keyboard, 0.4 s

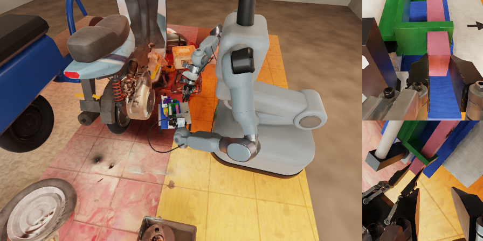R 26 858 905, -27 89 -36, 64 45 63, 31. L -19 964 833, -10 48 87, 99 2 10, 18. Camera 1126, 0 76 65, 100 0 0

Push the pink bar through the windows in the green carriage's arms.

L> w4 x18
